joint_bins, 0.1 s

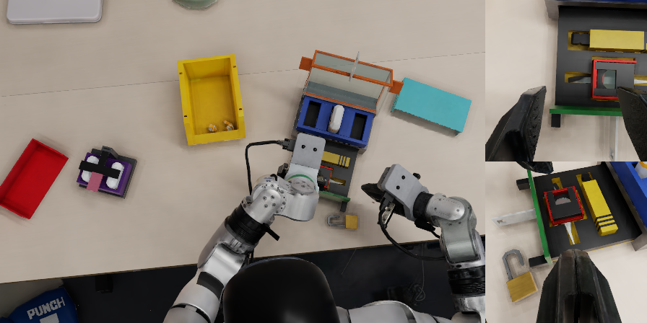R joints 12 -58 -24 -17 31 26 57, 227 -230 76, 52 59 -61, 75 -66 0, 0. L joints -67 -14 -25 19 -91 66 88, 282 -117 74, 47 -25 -85, -43 -90 3, 54. Camera 92 33 930, 26 -5 -96, -18 -98 0

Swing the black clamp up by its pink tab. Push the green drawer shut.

130 131 129 117 129 137 118 0 127 158 109 103 109 108 128 165
